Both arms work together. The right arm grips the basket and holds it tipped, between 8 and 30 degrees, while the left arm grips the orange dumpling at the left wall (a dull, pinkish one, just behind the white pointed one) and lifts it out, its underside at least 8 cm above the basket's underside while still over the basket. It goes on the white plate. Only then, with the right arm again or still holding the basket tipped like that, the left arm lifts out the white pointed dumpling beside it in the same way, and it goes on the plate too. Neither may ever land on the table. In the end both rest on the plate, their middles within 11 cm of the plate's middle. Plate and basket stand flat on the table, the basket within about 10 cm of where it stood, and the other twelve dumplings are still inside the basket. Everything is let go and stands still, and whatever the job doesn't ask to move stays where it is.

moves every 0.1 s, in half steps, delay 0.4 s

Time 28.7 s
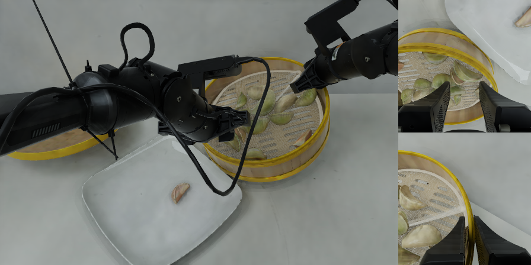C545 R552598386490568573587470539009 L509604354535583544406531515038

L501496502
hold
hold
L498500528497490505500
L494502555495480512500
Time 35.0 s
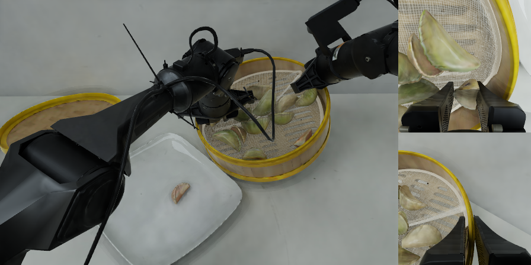C545 R552598386490568573587470539009 L508619380507590543402515485029

L512364514527502485500
L510370512525502486500
L509384511524502488500
L509398511519502489500
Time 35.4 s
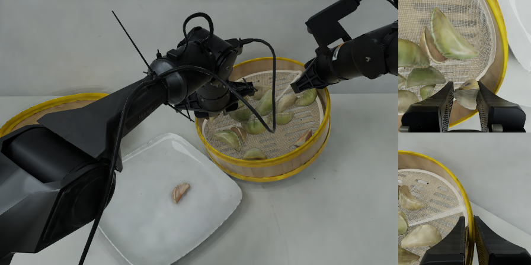C545 R552598386490568573587470539009 L508610379510588546403518485029

L509412511518502490500
L509418511518502490500
L509422511519502492500
L509422511519502492500
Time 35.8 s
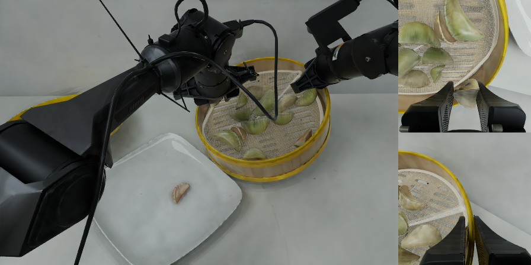C545 R552598386490568573587470539009 L508604379511587548403521485029

L509432511516502491500
L508454509512502495500
L504476507506502498500
L501492504
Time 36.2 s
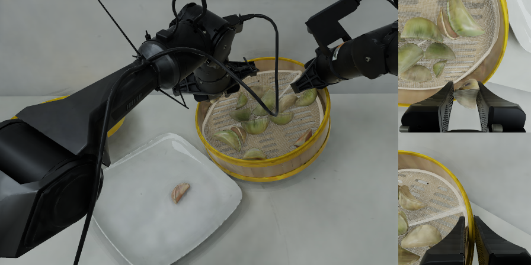C545 R552598386490568573587470539009 L509599380513585550404523486029

L500500500
hold
L500504500
hold
